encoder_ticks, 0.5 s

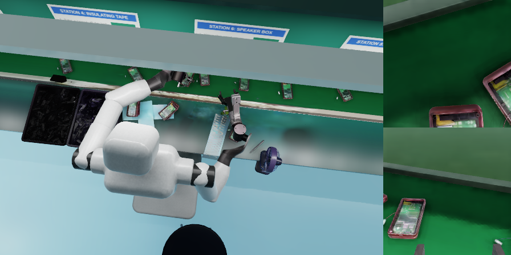R joints -14 11 25 -109 6 23 38, 472 -318 102, 92 28 -28, 29 -96 0, 71. L joints -74 -7 91 -44 -127 41 54, 560 -78 22, 35 -8 -93, -24 -97 -1, 58. Camera -35 -198 1336, 23 4 -97, 14 -99 -1
1884,2172,2337,808,2115,2307,2482,71,1208,1965,3085,1545,597,2512,2663,58

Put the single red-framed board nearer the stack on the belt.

1884,2172,2337,808,2115,2307,2482,71,1236,1950,3078,1577,629,2511,2636,18
